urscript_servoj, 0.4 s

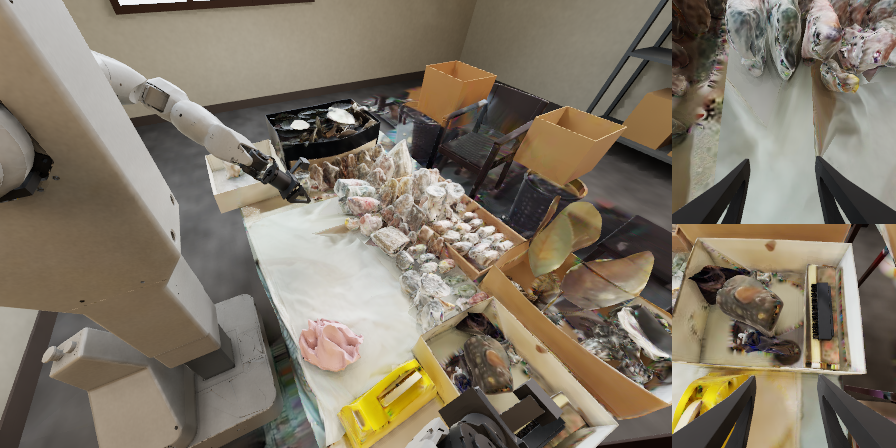R joints -30 -90 59 100 -91 -20 -7, 554 -554 192, 66 4 -75, 7 -100 0, 49. L joints 29 60 -67 -121 94 11 -55, 481 177 121, 64 -10 -76, -1 -99 12, 52. Camera 298 -517 721, 28 64 -72, 92 -40 0
servoj([-0.5243, -1.5661, 1.0299, 1.7385, -1.5812, -0.3428, -0.1269]) # right
rq_move(117) # right
servoj([0.5049, 1.0457, -1.1691, -2.1192, 1.6433, 0.1945, -0.9684]) # left
rq_move(107) # left

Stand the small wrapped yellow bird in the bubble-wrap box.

rq_move(116) # right
servoj([0.5368, 0.8936, -1.1676, -2.0376, 1.6611, 0.1650, -1.0360]) # left
